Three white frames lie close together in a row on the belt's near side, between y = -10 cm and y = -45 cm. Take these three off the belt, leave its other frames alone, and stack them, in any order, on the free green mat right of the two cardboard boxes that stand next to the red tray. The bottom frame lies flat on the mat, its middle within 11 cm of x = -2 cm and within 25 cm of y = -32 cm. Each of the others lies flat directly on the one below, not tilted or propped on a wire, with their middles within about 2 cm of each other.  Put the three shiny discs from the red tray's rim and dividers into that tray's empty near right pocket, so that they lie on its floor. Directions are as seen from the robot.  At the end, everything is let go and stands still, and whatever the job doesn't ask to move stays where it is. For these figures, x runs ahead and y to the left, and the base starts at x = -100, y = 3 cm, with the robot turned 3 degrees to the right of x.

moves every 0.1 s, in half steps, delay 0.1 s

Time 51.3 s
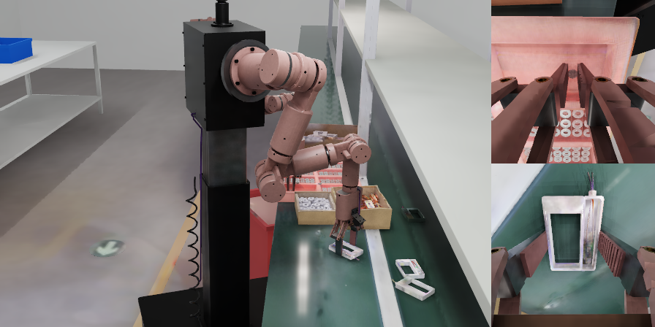C520 R575711635500600499425499434057e515641616 L541707743500600499400500503011e495640785 E500545

R498504499e500504487 L500504500
R500504500 L500506500
R500504500 L500506500
R500504500 L499504502
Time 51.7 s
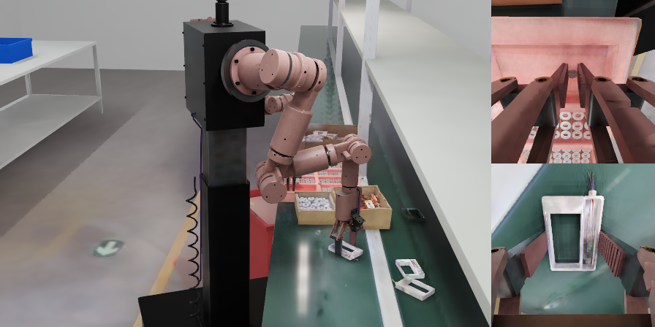C520 R574711635500600499425500434057e515641615 L541707742500600499400500503011e495640785 E500545

hold
hold
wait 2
R500502500501502498522 L500502500500502500513
R500502500500502500522 L500502500500502500513
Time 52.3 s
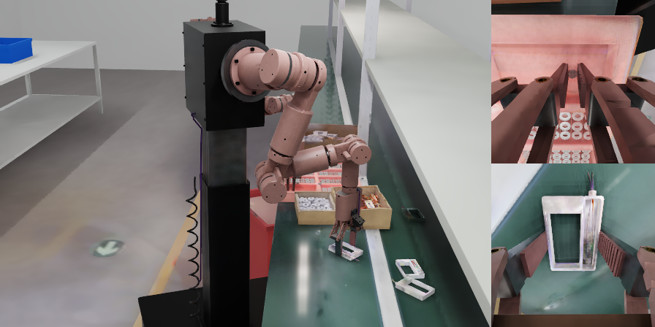C520 R574711635501600499425500434058e515641615 L541708743500600499400500503013e495640785 E500545

R498502499500500500517 L501502498500500500509
hold
hold
hold
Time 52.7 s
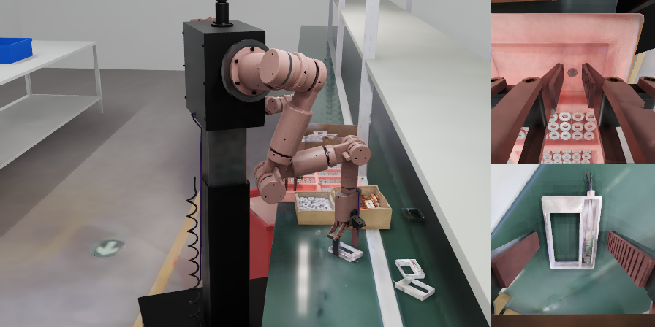C520 R574712634501600499424500434078e514641614 L541708743500600499400500504023e495640785 E500545

hold
R500492500 L500498500
R500482500 L500494500
R505486497 L500494500
R508492494
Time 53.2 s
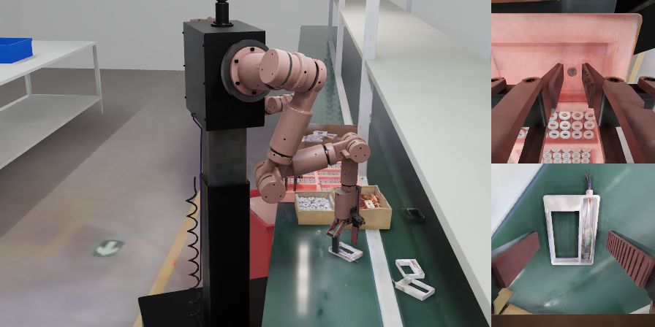C520 R574710635501600499424500434078e514641614 L541707743500600499400500504023e495640785 E500545

R513496485 L500496500
R516500480 L500492500
R519500479 L501492498
R519500479 L501492498
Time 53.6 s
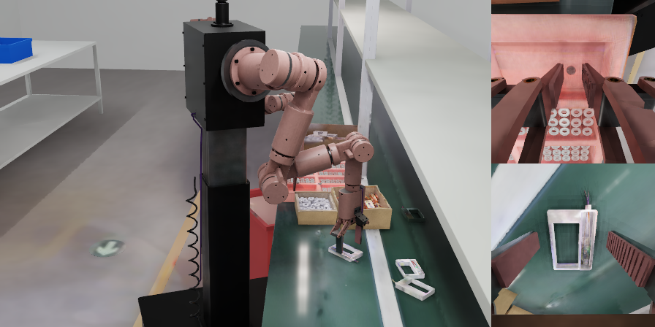C520 R577708632501600500424500434078e517642613 L541706743500600499400500504023e495640784 E500545

R517500478 L500490500
R517500478 L500492500
R519500479 L501492498
R518500480 L500492500
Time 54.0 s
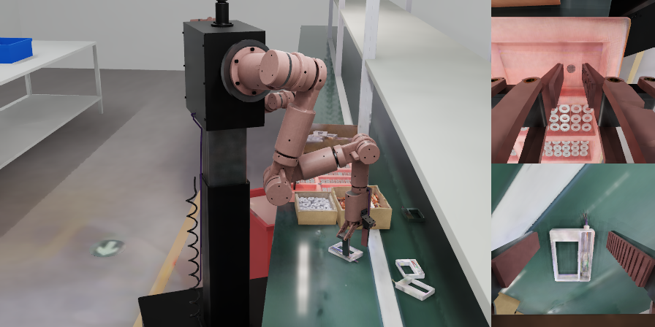C520 R581708627501600500424500434078e520643611 L541704743500600499400500504023e496640784 E500545

R516502480 L500492500
R519502479 L501492498
R519500479 L502492499
R519500479 L500492500
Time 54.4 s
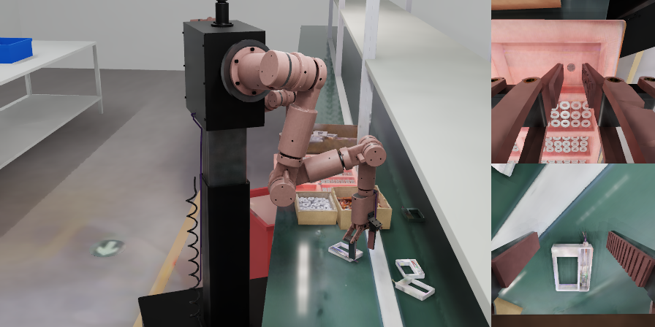C520 R584708622501600499425500434078e524644609 L541702743500600499400500504023e496640784 E500545

R517500478500502500500 L500492500
R516500480 L500492500
R518502480 L504494501
R517502478 L505496504
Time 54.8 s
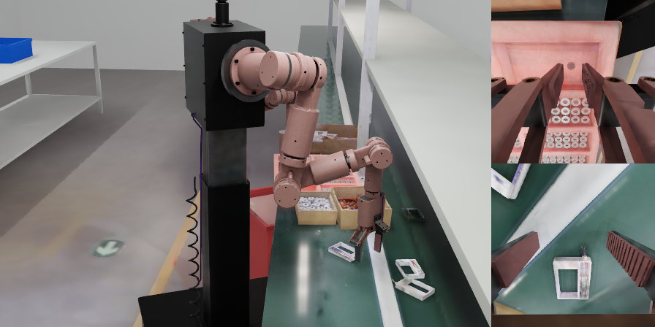C520 R588708618501600500424500435078e528644607 L541700743500600499400500504023e497639783 E500545

R517500478 L503494505
R516500480 L505498506
R518500480 L507500506
R519500479 L506500508
